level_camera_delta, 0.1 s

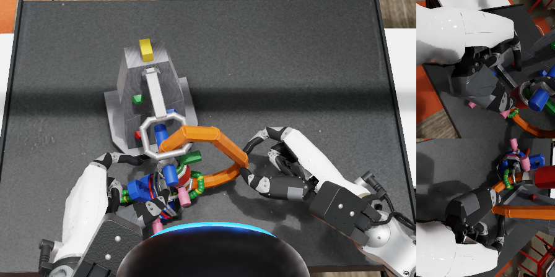R 70 748 310, -93 34 11, 10 -5 99, 17, tips 5 85 181, -5 120 178, -14 82 116, -32 84 115, -51 89 116. L -54 703 268, 71 42 56, 64 -5 -77, 46, tips -3 -66 185, -12 -130 181, -21 -81 116, -38 -83 114, -56 -87 113. Camera 861, 3 91 42, 100 -3 0

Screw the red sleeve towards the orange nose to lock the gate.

R500500500500500500483t500499500i500499500m500500500 L501501498500501500508i500500500
